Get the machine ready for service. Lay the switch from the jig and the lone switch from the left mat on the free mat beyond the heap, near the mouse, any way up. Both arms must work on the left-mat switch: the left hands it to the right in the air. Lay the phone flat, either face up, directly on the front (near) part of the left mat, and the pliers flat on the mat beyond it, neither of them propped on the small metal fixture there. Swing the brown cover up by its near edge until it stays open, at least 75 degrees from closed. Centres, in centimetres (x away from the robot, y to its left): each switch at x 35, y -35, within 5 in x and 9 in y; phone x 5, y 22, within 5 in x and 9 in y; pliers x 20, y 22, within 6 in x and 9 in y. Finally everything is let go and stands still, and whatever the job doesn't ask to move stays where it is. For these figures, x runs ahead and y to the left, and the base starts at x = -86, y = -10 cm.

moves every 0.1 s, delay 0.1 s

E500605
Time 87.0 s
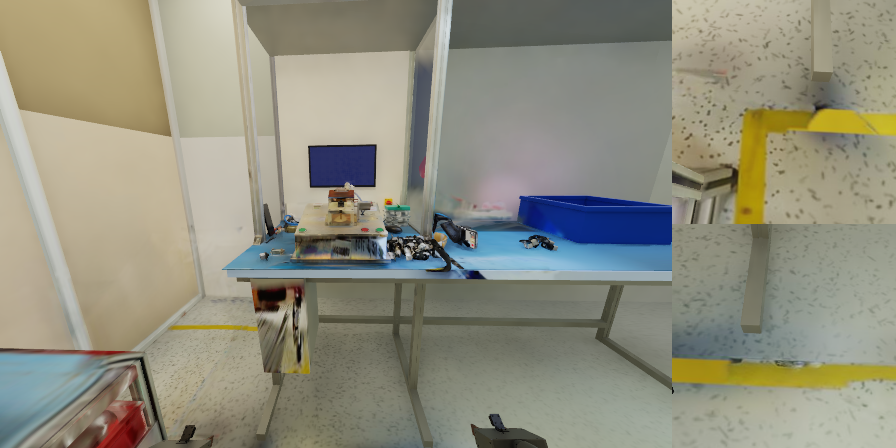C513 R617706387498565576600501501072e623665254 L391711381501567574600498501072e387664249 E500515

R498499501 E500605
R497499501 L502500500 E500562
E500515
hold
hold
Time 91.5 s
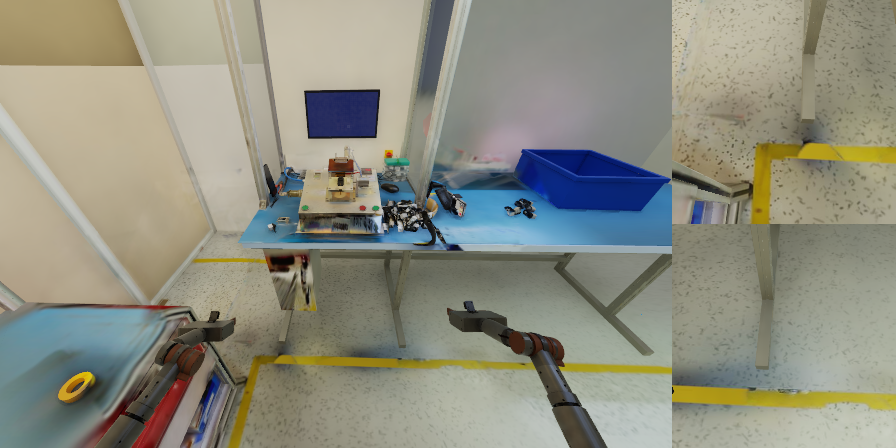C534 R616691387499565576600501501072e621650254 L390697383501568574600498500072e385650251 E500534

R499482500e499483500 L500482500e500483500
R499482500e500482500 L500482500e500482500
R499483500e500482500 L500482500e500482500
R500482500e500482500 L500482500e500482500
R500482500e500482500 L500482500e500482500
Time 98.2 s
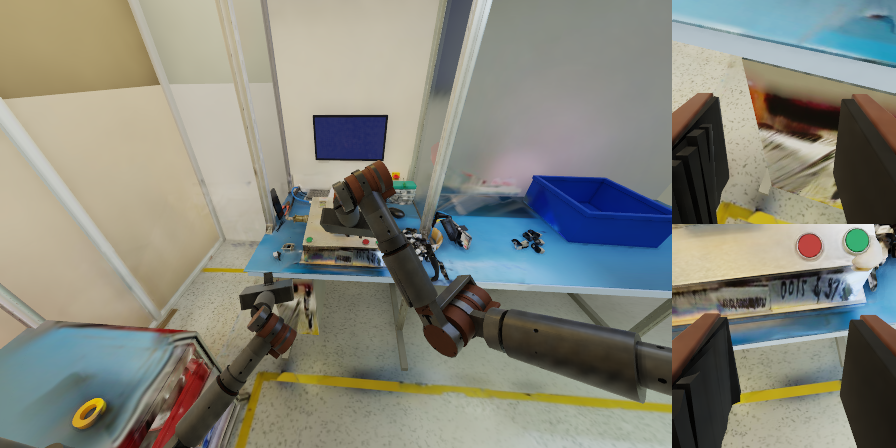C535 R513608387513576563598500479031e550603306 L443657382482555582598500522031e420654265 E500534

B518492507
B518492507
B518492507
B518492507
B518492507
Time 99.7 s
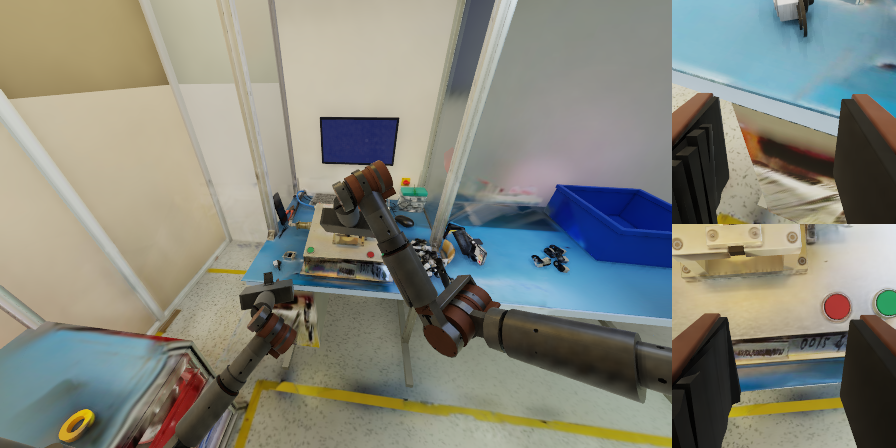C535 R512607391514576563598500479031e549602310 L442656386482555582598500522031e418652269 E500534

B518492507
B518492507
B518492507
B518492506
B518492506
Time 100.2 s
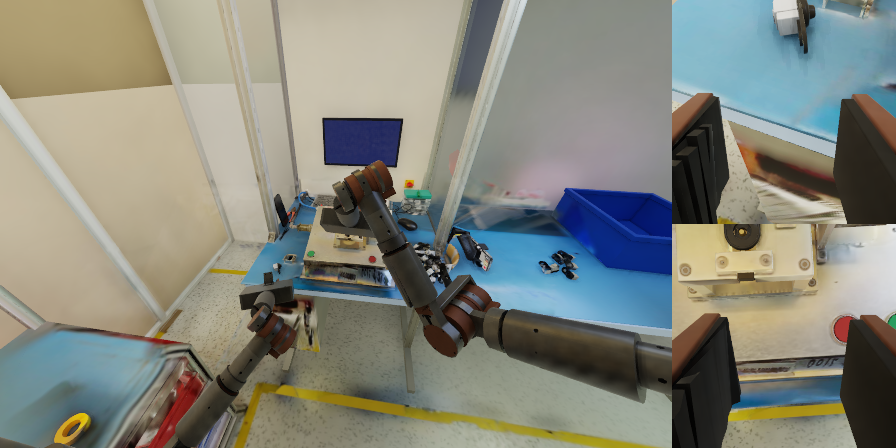C534 R512603392514576563598500478031e548598310 L442653387483555582598500521031e417649270 E500534

B518492507
B518492507
B518492507
B518492507
B518491507
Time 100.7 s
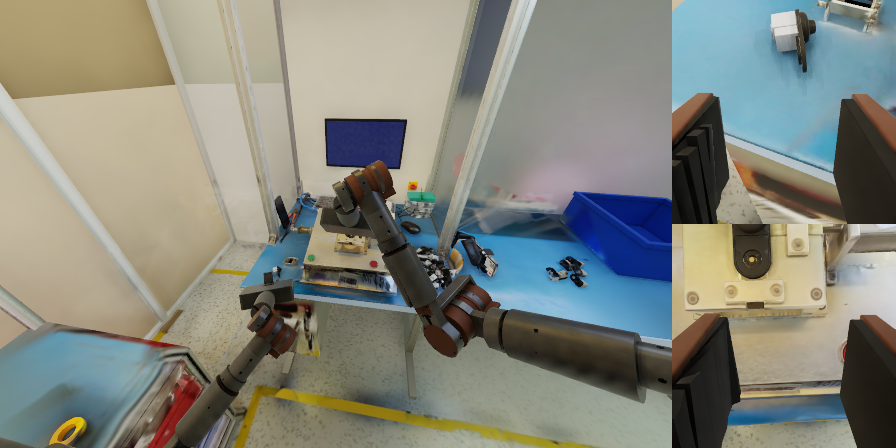C534 R512604390514576563597500477031e547599308 L442653385483555582598500521031e416650269 E500534

B518491507
B518491507
B518492507
B518492507
B518492507
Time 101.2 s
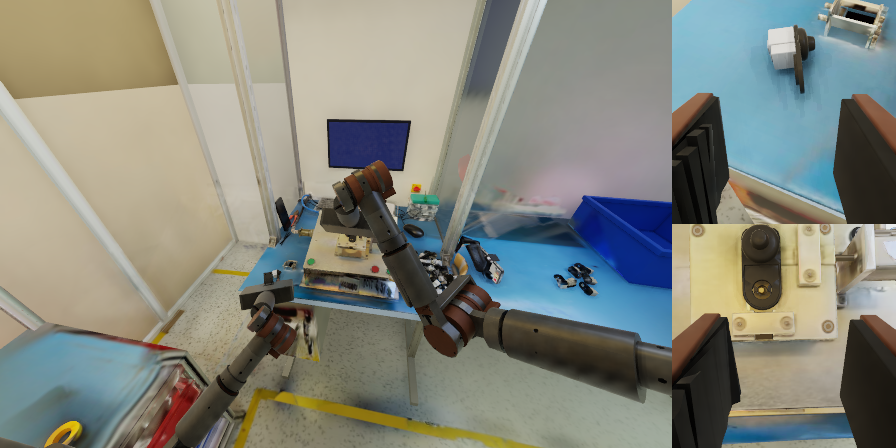C535 R509605388514576563598500478031e545600306 L439654382482555582598500521031e414650266 E500534

B518492507
B518492507
B518492507
B518492507
B518492507
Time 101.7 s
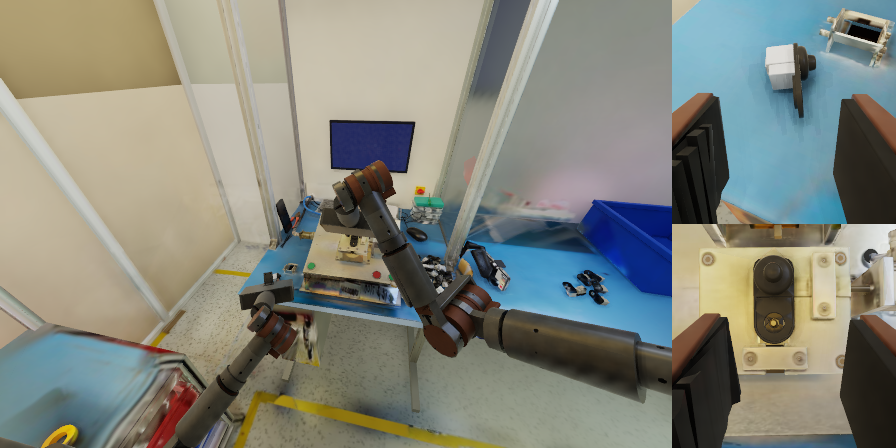C534 R511603391514576563598500479031e548598310 L441652386482555582598500522031e417649269 E500534

B518492507
B518492506
B514493505
B509495503
B505497502
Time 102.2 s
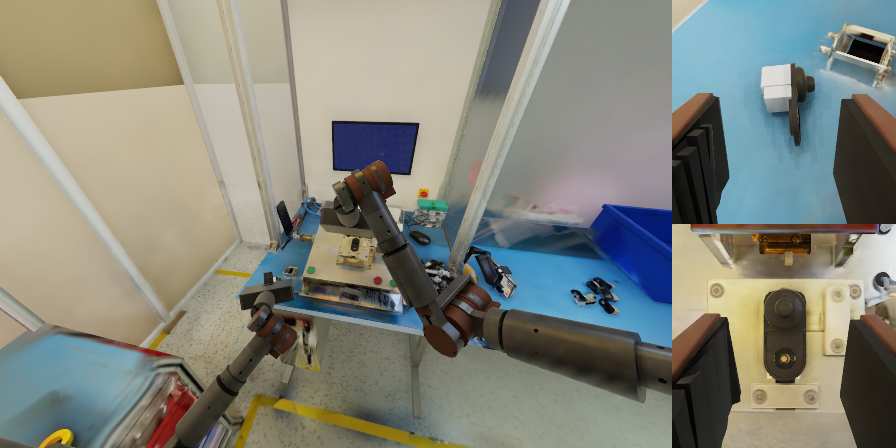C535 R515602391514576563598500479031e552597309 L445651386482555582598500522031e421648269 E500534

hold
hold
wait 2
R501506506 L500505502501500500500
R503513513 L500510504503501501500
R505519519e518502515 L500516507504501502500e470504511
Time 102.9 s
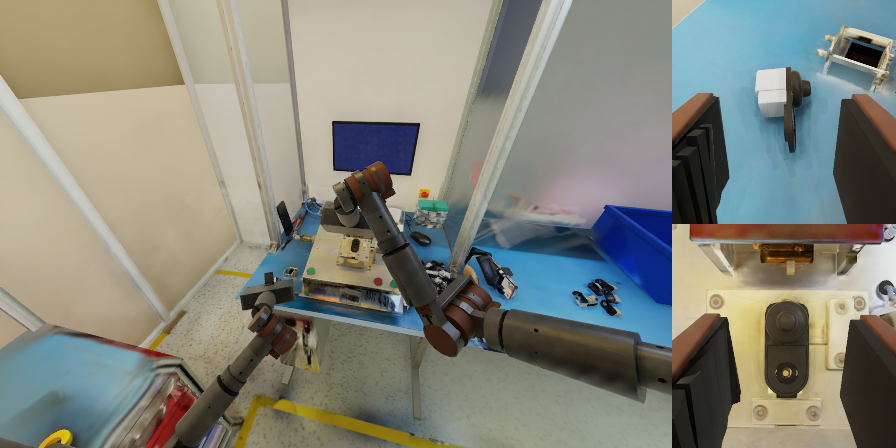C535 R515603393514576564598500479031e552597310 L445652386483554583598499521031e419648269 E500534

R506522523500501500500e523501519 L500522509504501501500e464504515
R507517518 L499518511505502502500
R504511510 L498515510504502502500
R501508505 L498512509e483498512
R501507502e514499511 L497508509e485497517
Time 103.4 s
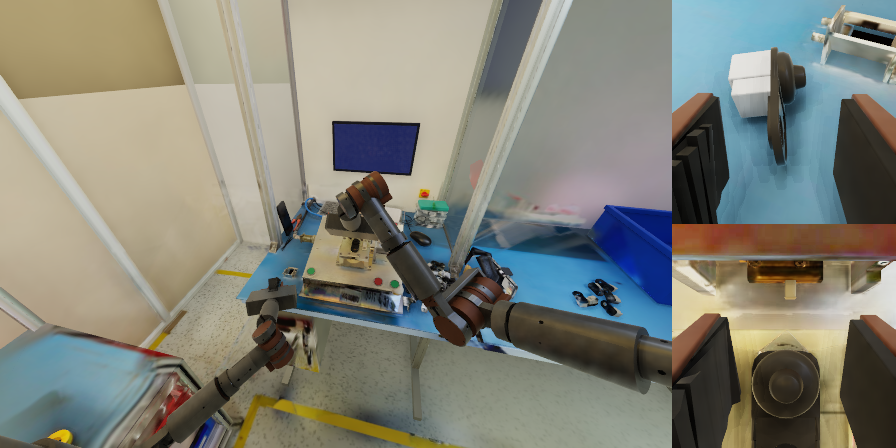C535 R517612401514576563598500478031e559598315 L445662391483547586598499519031e408649273 E500534

R501506502e517498513 L498504510
R503506504 L498504510
R501503502 L499502506
Le496498506
Le496499504
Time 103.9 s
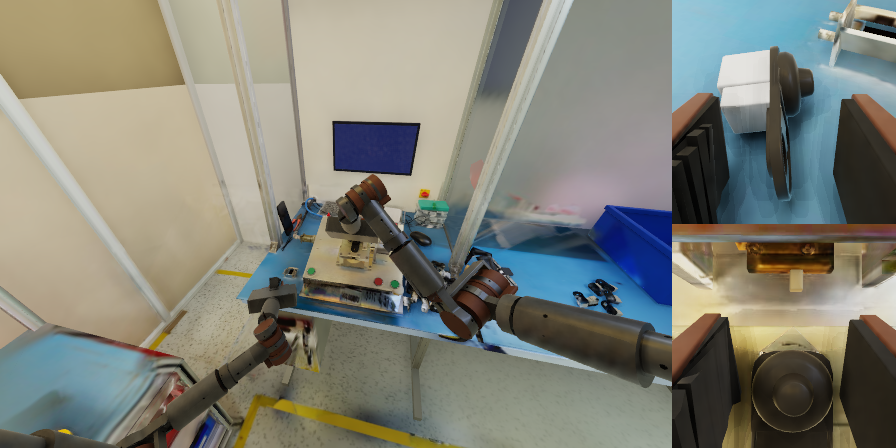C535 R517615401514577563598500478031e563598318 L445664395484547587598500519031e404648278 E500534

hold
hold
hold
R500500499501500500469 L501499499500500500469
R500501499500500500469 L501498499500500500469
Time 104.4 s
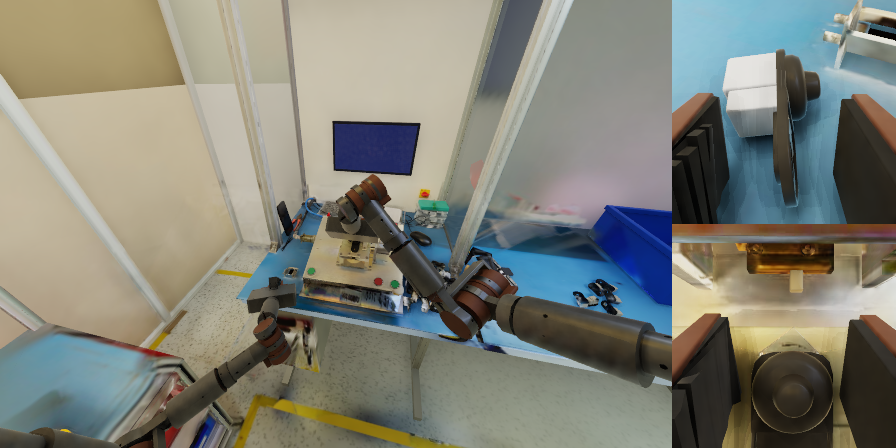C535 R517615401514576563598500478027e563598318 L444664395484547587598500519021e403648278 E500534

R500501500500500500476 L501499499500500500489
R500499500500500500476e505498504
R500499499500500500476e505498504
hold
hold
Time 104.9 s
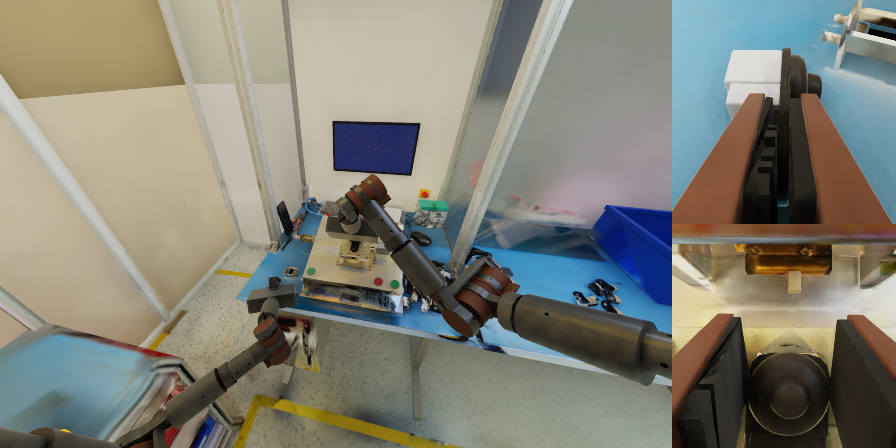C535 R518615401514576563598500478024e564597319 L444664395483547587598500519004e403648279 E500534

hold
hold
R499492498 L501492500
R499484496 L502484500
R502476494503498500490 L505473498500501499497
R506470492505496500490e516496512 L507465497500503498497
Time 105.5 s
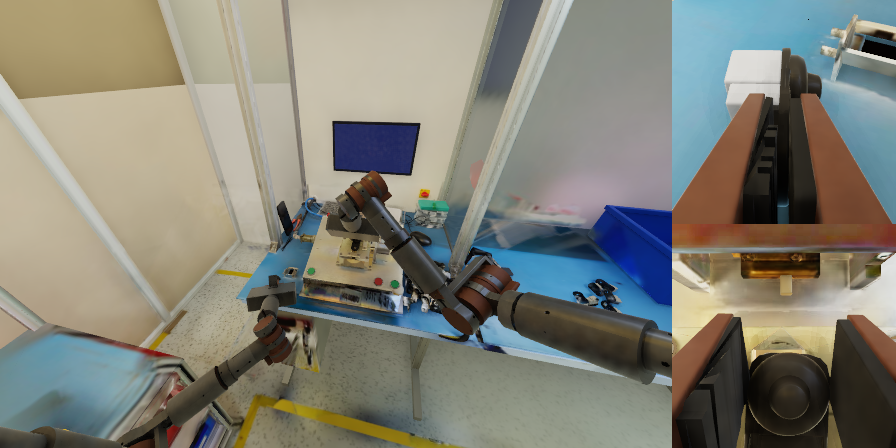C535 R518612400514576564598500478024e565597320 L445660394483547586598501519004e402648279 E500534

R527474492504496499490e532503517 L511468496499514495497e475498510
R547478494504497499490 L513474494499523493497e454498509
R558488497 L511476492500526493497
R562495498 L512477491499526492497
R563504506499501499490 L512477491499525492497
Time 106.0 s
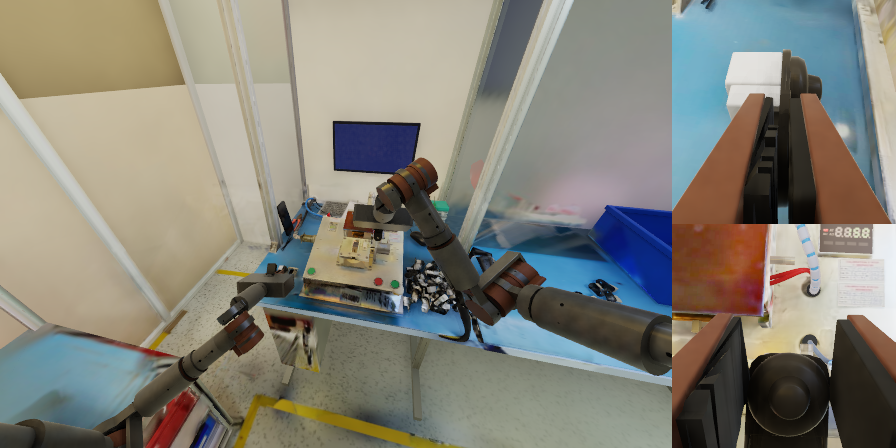C535 R537600396511571569599501483024e582601326 L453645391519549585598489484003e387645285 E500534

R562511513 L511476492499525492497
R558521519498502500490 L511477492499525493497
R554527524497503500490 L510480492499524494497
R551530526497503501490 L513479493500525492497
R550530527497503501490e529514493 L513480494499525493497
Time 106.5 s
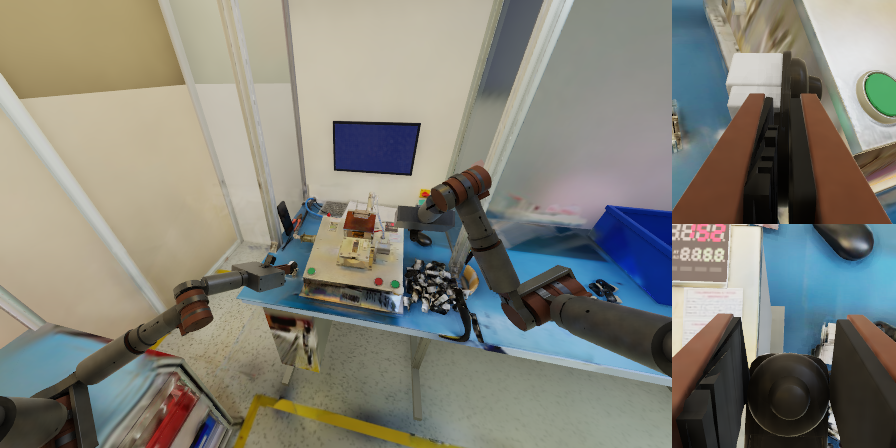C535 R567608405512573567598501481024e604608327 L462632385565543563576473441004e359630296 E500534

R545534530497501500490e524512493 L517481493496520494497
R539537533497501501490 L522478493494516494497
R528539538497498502490 L535478491490513493497
R519541542498494503490 L542477493487508494497
R512541542499494504490 L547479491486507494497
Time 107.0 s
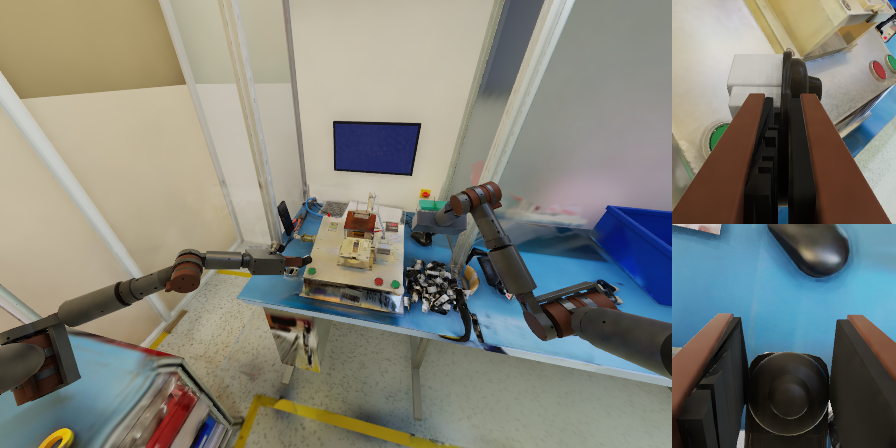C535 R586627425509576564598503483024e615613324 L475621381586538534549456425003e349606314 E500534

R508543543499495504490 L548480491486508494497
R502547535499496502490 L550480491486508494497
R497549526499498501490 L550480491486507494497
R495541515 L546481491488507494497
R496531508 L543482492489506494497
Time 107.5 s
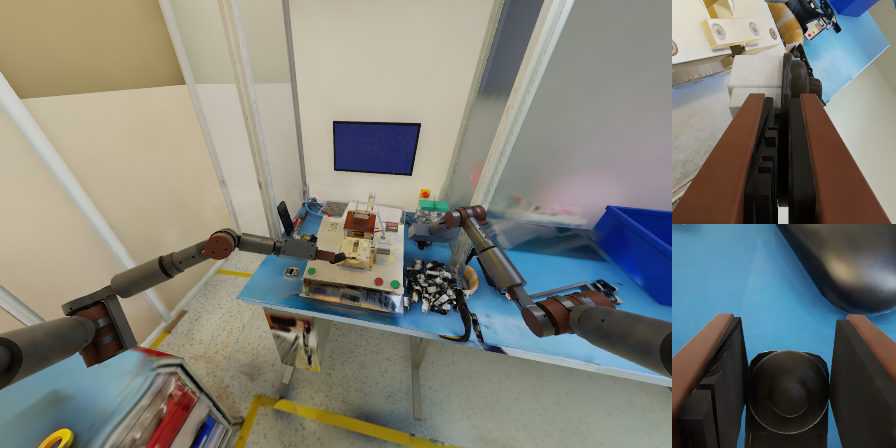C535 R589652443501577563599507490024e614612325 L501612376593534511533432435003e368603327 E500534

R497521504 L531487494491504496497
R499515500 L522491495494504497497
R499507500 L511495499497502499497
L504497500
hold
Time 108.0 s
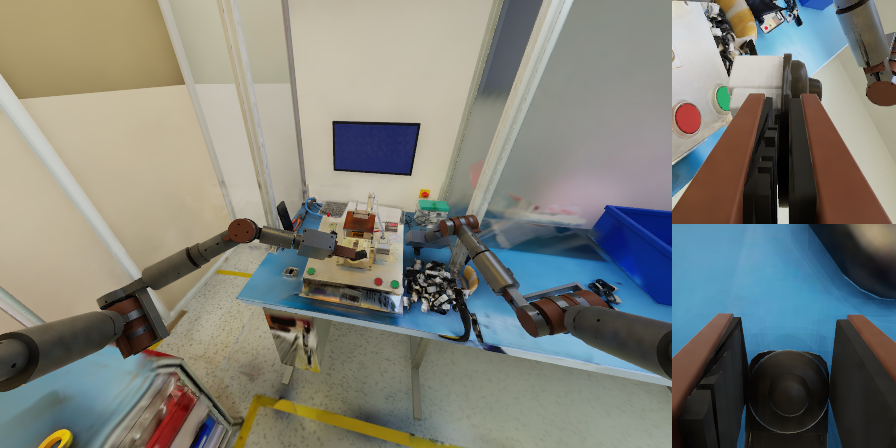C535 R588660445501577563599507490024e611612325 L513607373595530501525423442004e381603331 E500534

hold
hold
R500499500500500501521
R500498500500500500521
R500499500500500500512
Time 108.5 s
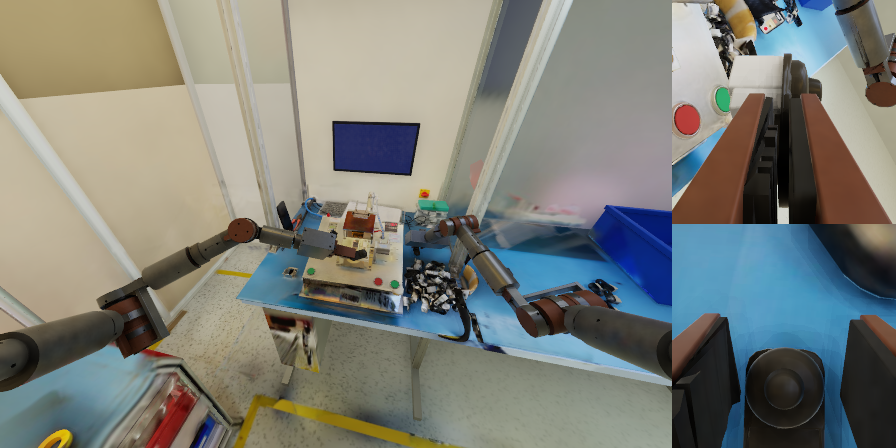C535 R588660445501577563599507490038e611612325 L513607373595530501525423442004e381603331 E500534

hold
hold
hold
R500488496
R500478492
R501466486
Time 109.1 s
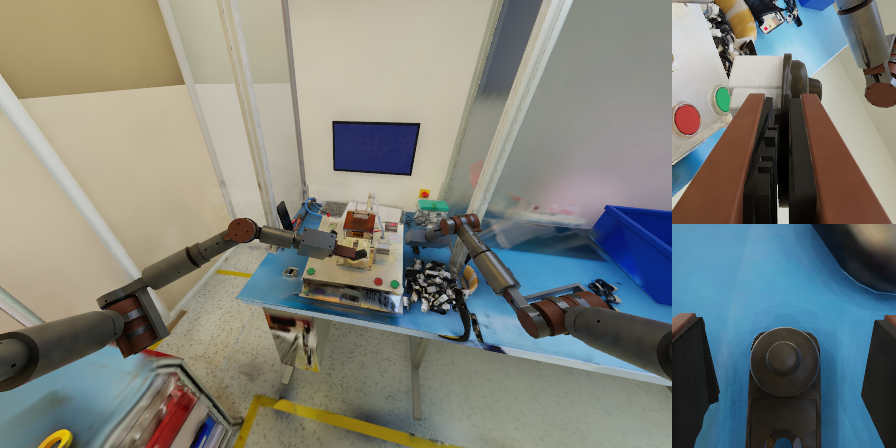C535 R588657443501578563599507490044e612612325 L513607373595530501525423442004e381603331 E500534

R501457480499501499500
R503452469497506497500
R503450459495509495500
R490452456497497493500
R478454456500485491500
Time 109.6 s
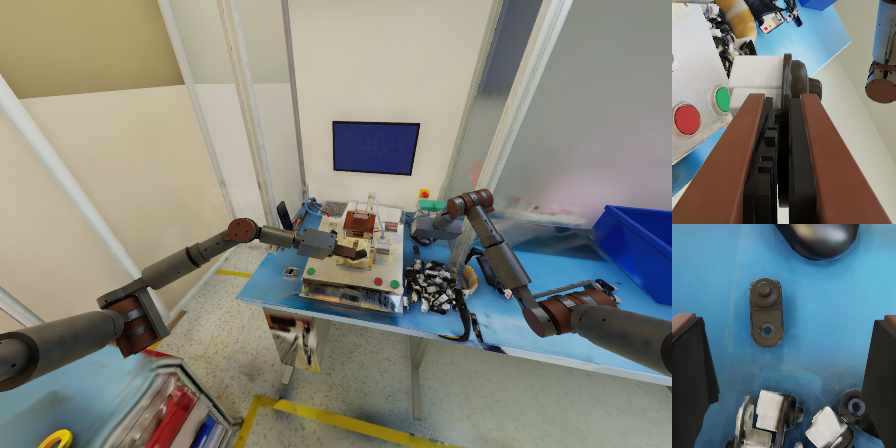C535 R588634427509581558599501484044e615612325 L513607373595530501525423442004e381603331 E500534

R469461455502477489500
R462465456503471488500e504500499
R461466456502470488500e501496502
R461466457502471489500
R460466456503470489500
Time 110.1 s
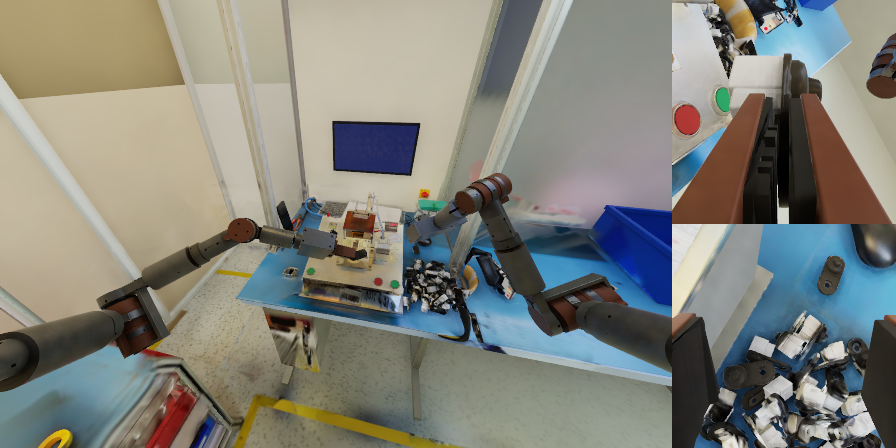C535 R570615402498579561593480530044e618610326 L513607373595530501525423442004e381603331 E500534

R460466456503469489500
R462474463505468489500
R463481469507467490500
R468488477509466491500
R472494482510464492500
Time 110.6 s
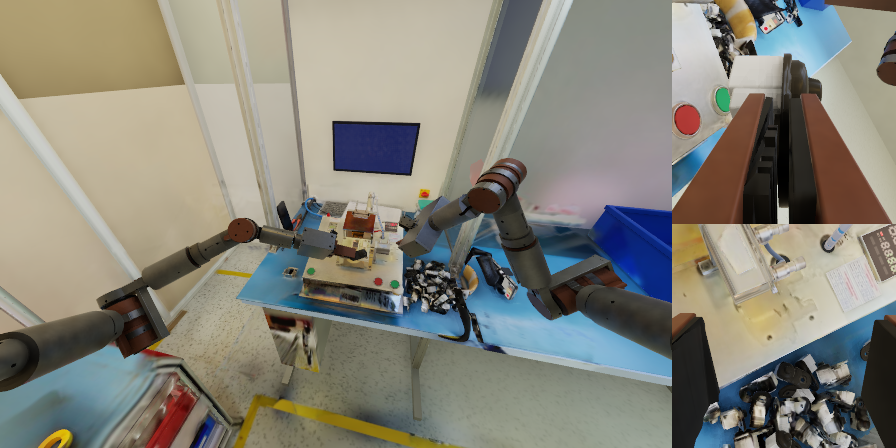C535 R549601382476576560553459574044e618603330 L513607373595530501525423442004e381603331 E500534

R474498484510464492500
R474500484511465492500
R474500484510466493500
R475501485509467493500
R481500489507476495500
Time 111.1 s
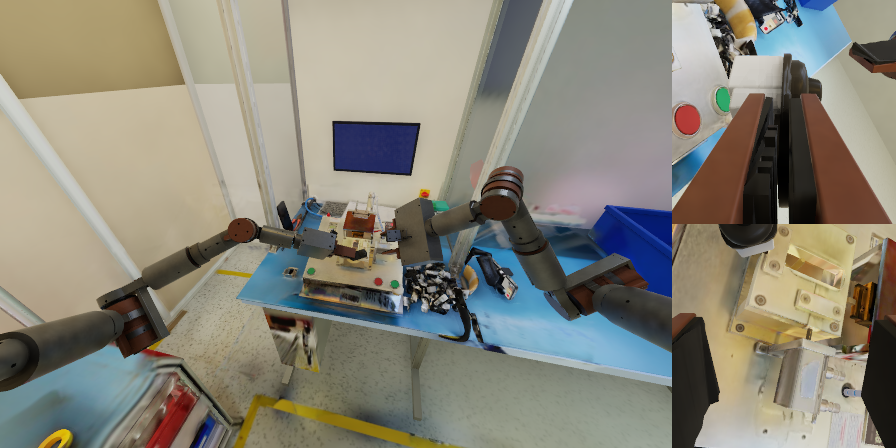C535 R533600373448570549491439579044e625602329 L513607373595530501525423442004e381603331 E500534

R487500492505483496500
R493499496503491498500e503494502
hold
hold
hold
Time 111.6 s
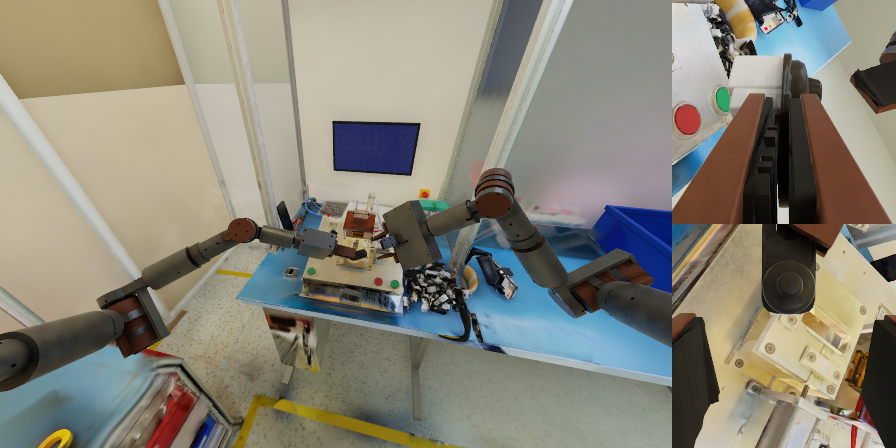C535 R529600371442570541471435570044e627601329 L513607373595530501525423442004e381603331 E500534

hold
R494506504
R488513507
R484516508
R482518509
R486515507
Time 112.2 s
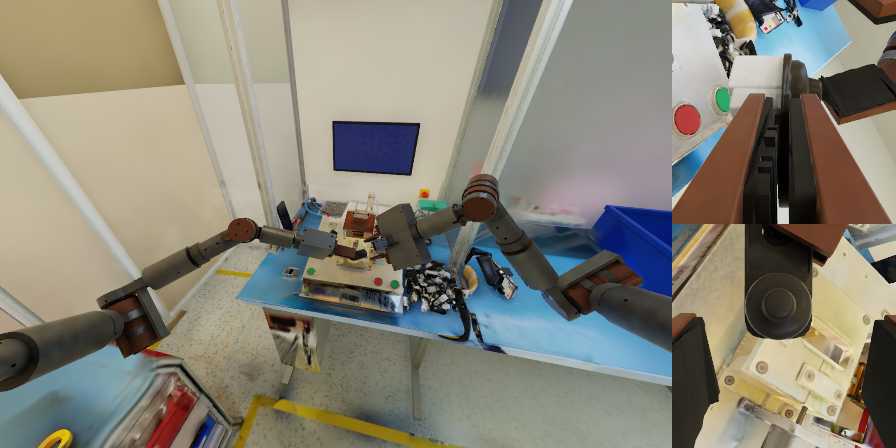C535 R524604374442570542472435570044e624602329 L513607373595530501525423442004e381603331 E500534

R490512505
R495506502
hold
hold
hold
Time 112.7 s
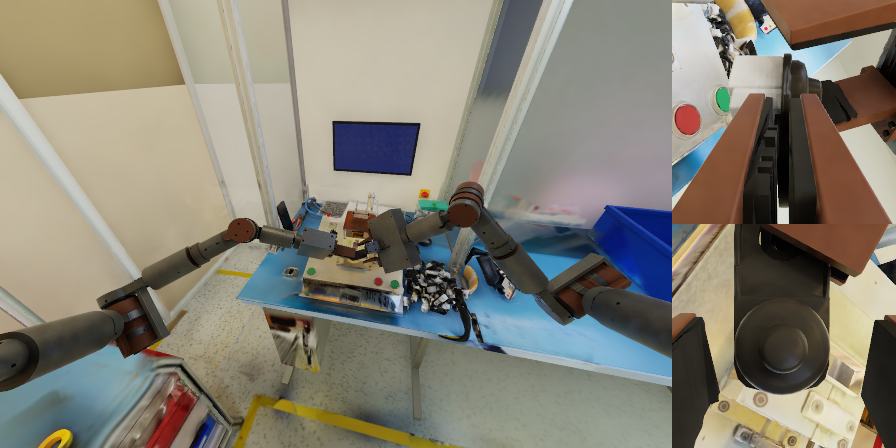C535 R520608376442570541472435571044e621605328 L513607373595530501525423442004e381603331 E500534

R500500499500500500460
R500501499500500500460
R500501499500500500476
R500501500500500499476
R500500500500499499476
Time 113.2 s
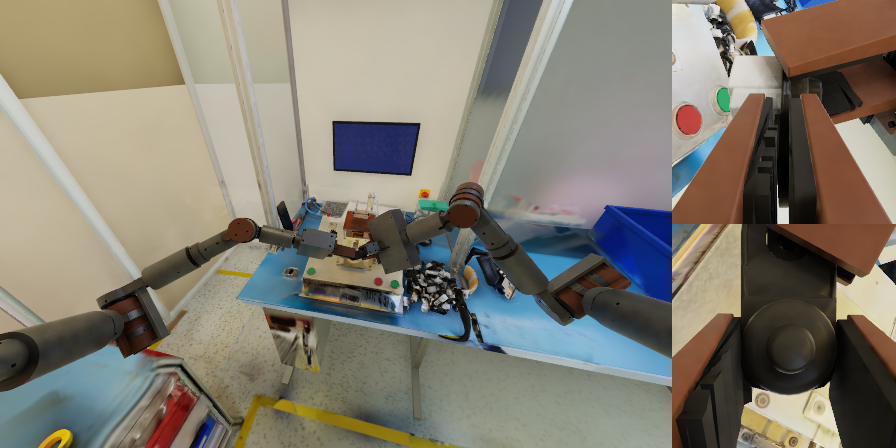C535 R520609376442570541472435571024e621605328 L513607374595530501525423442004e381603331 E500534

hold
hold
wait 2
L500500500500500500527
L500500500500500500527
L500500500500500500513
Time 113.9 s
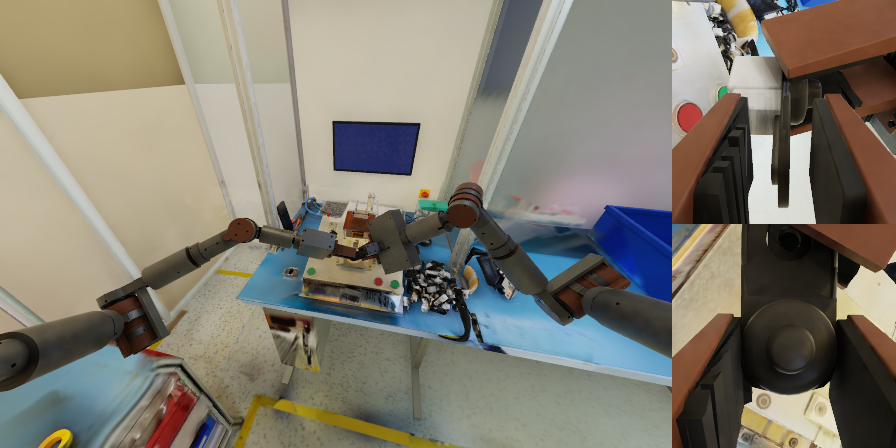C535 R520609376442571541470435570024e621605328 L513607374595530501525423442023e381603331 E500534

hold
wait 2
R510496504 L494498500
R520491509 L489496500
R527489515497512504490 L482494501
R527489518494523507490 L476492502
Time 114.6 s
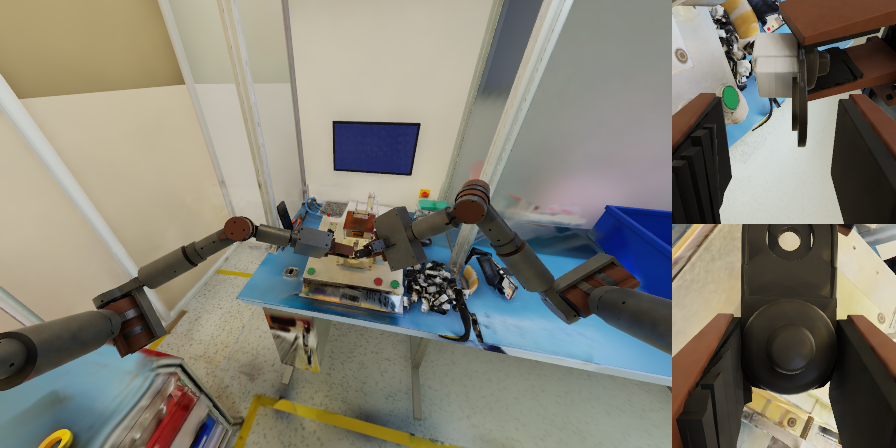C535 R525607378443570542474436572024e624604328 L510606374595530501526423441030e379602331 E500534

R525489519493528508490 L482493505508501505500
R523492518492531509490 L491495508515503510500
R523491518492531509490 L496495509520505515500
R522491517492530509490 L500495510524506517500
R522493517491531509490 L503494511525506518500
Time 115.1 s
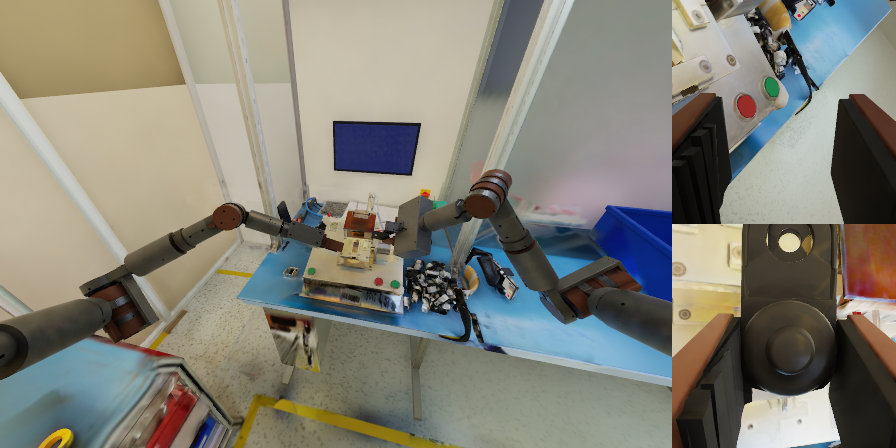C535 R540603388460571559527448581024e623604328 L503604377589546505533444424030e376594334 E500534

R522495517491531509490 L504496511525506518500
R526498519493531510490 L504495511525506517500e525486509
R530502520494531510490 L504495512524506518500e529494506
R539513524496531511490 L506495511524506517500
R546522527498530512490 L506495511524506517500
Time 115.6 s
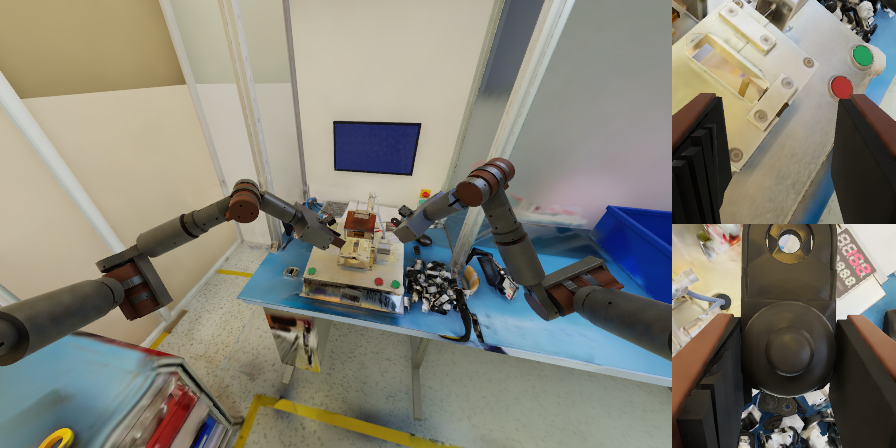C535 R554602398484573566577468555024e616604329 L505603384570567523534496406030e387583339 E500534

R551529527497531513490 L505496511525506518500e528495503
R551530527497532513490 L505495511525506518500e530503500
R548533528497532512490 L507497509523506517500
R544535529497531512490 L506497510524507518500
R535540532494525506490 L505497511525507518500e524506498
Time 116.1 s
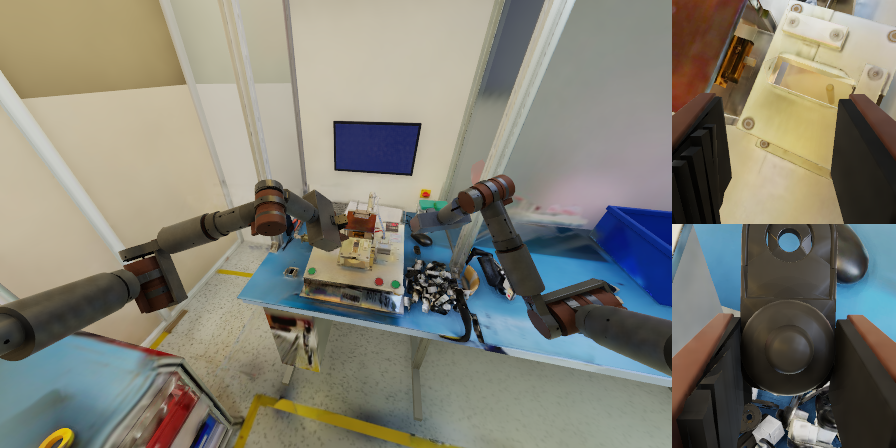C535 R581617414506575566600491500024e616611325 L507601390551571549515548414030e399579341 E500534

R528545535490520500490e475489508 L504498511524506518500e524516495
R520547534489518499490e469480513 L507501508520505515500
R516548536490517499490 L506502510520505514500
R513551527494511500490 L509508518511503508500e516518493
R511554518497505500490 L513515525e520522491
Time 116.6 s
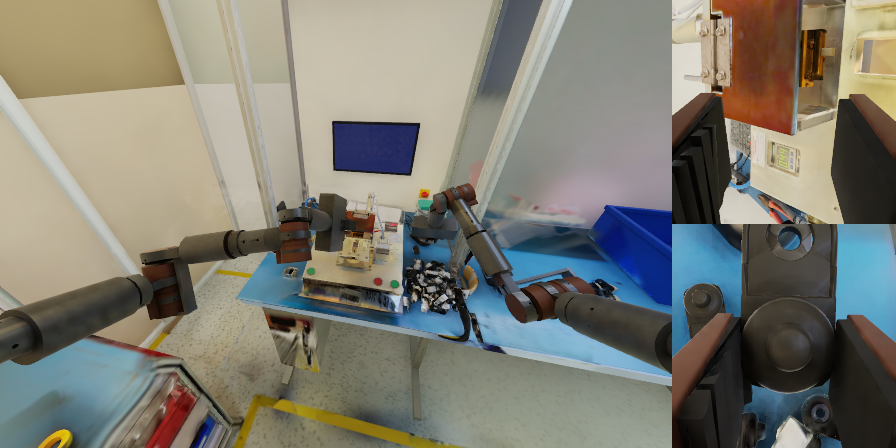C535 R595643433526584547594490466024e604605329 L509600397537559572489579440030e409582340 E500534

R510547510 L512517524
R507535504 L511517520
R504523502 L508512515e515518490
R501516500 L505509510e516522488
R500507500 L504507503
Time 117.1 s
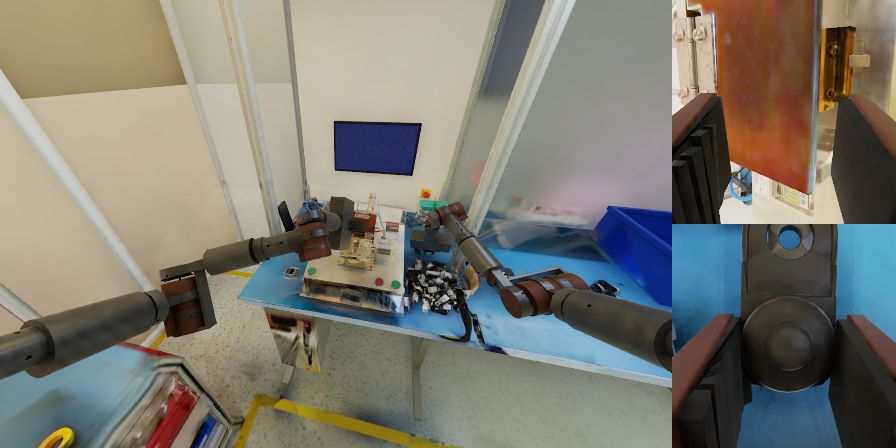C535 R599662437528585545592489463024e602603330 L515608407537559572487580441030e417590336 E500534

L501502501
hold
hold
R500500500500500500514 L502503504
R500500500500500500508 L504506508
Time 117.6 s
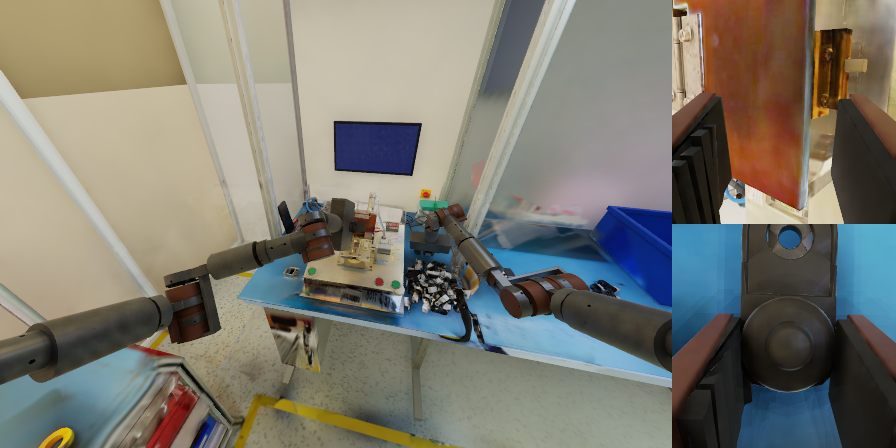C535 R599663437528585544592489463026e602603330 L515609408537559572488580441030e419593334 E500534

R498490497 L504507509e512512491
R497480495 L504508510e514514490
R495468492 L506502507502500498500
R493459489500499500500 L504493507505501498500
R490457488503495503500 L501485504508501498500
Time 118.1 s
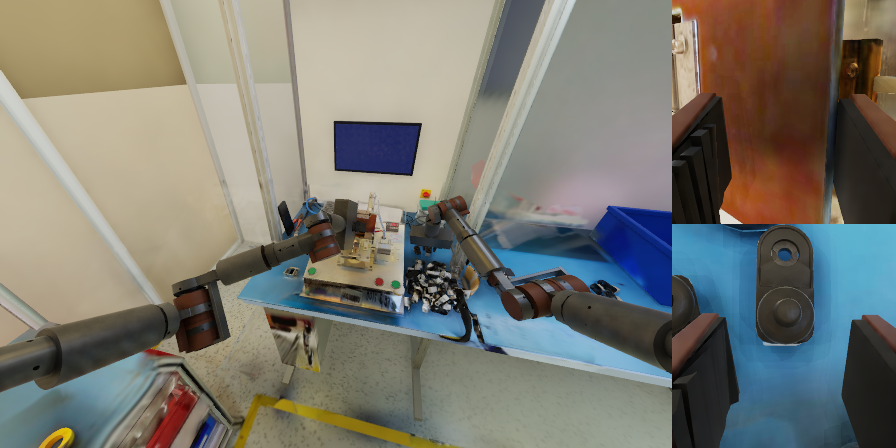C535 R597653434528585544592489463032e603605329 L518611413538557573488581443030e423597331 E500534

R488458486506491505500 L500479500510501497500e497513495
R488462480507490504500 L500478500510501497500e498515493
R489466475507490505500 L500479502510501497500
R493479466502494503500 L501478504511501497500
R498490457498498501500 L501478505511501497500
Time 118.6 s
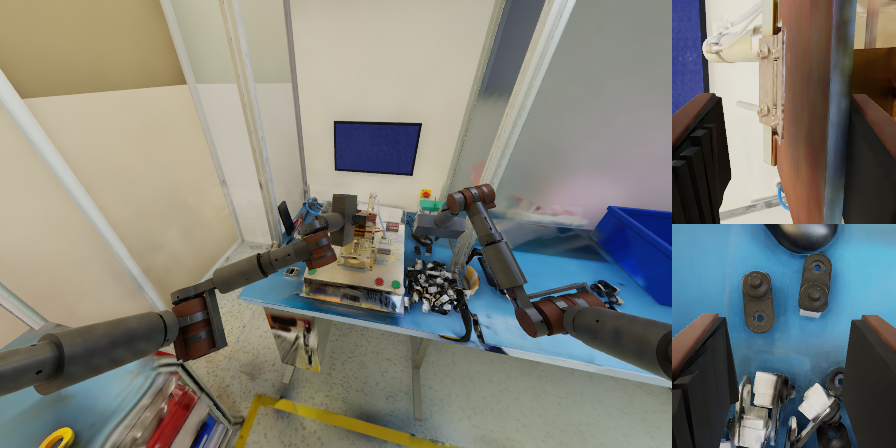C535 R590632423513582555597500477032e611613324 L518600415542540582492591460030e421601330 E500534

R499498455497499501500 L499480509512501497500
R500501456498500501500e504520484 L499482512513501497500e498513493
R502504454497500500500e503520483 L500486516511500498500e503509494
R501505455497500500500 L502491518507500498500
R501504464 L504492519504500499500
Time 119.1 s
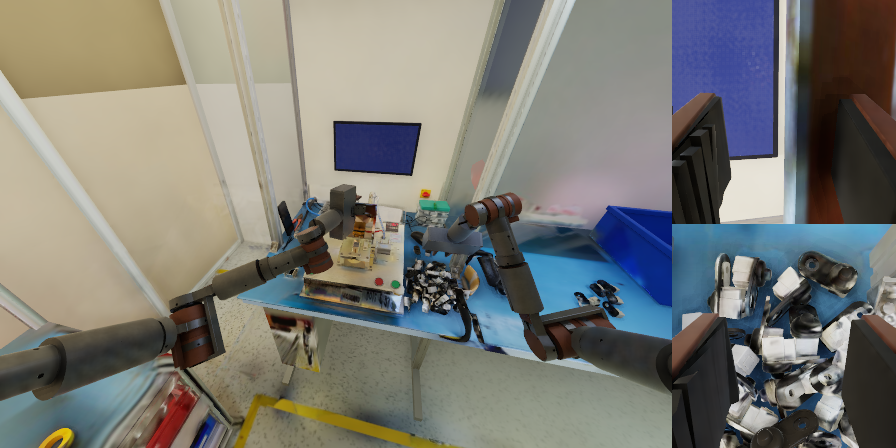C535 R590631398512585551598500478032e615622317 L519590421545519587496598480030e420605328 E500534

R501503474498500501500 L503493519
R500502487 L502495510
R500500497 L500498503
hold
hold
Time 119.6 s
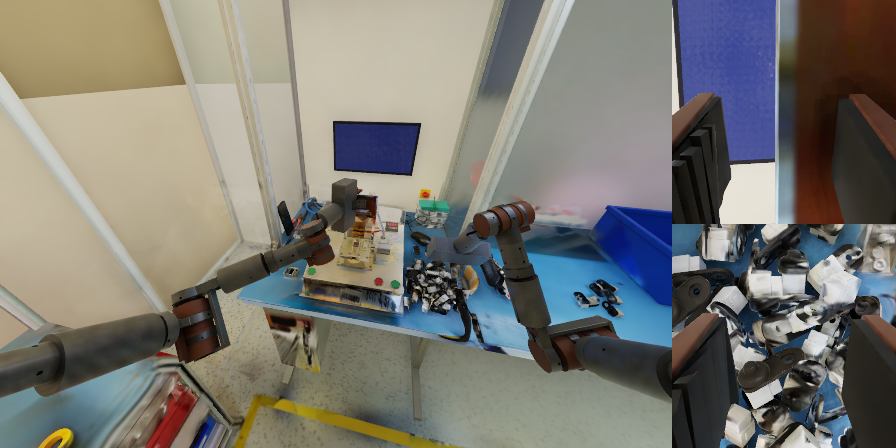C535 R590632389511587549598500478032e616625313 L520588426545517588496598483030e421602329 E500534

hold
L495498490500500500510
L490496480500500500510
L472501485501497500500
L456507492503494500500
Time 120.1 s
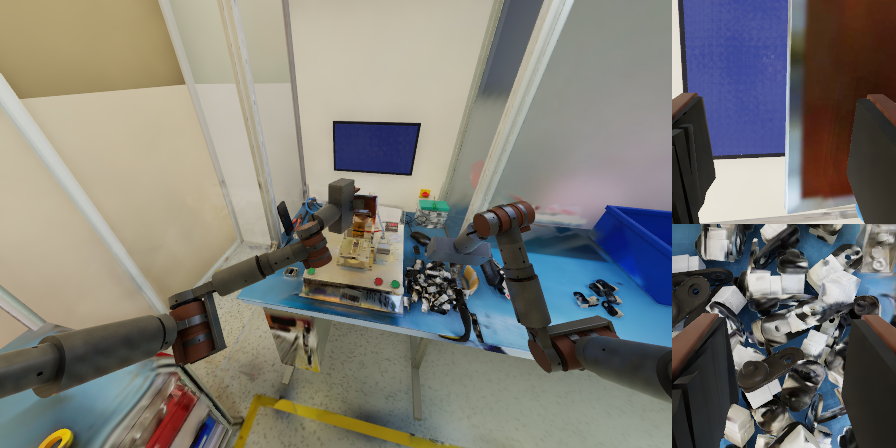C535 R590632389511587549598500478032e616625313 L516586422544516588497599483040e418605328 E500534

L448511504504491500500
L442517515504489500500e476526486
L440519519504489501500e476525485
L441519519504489500500
L444523523505488500500
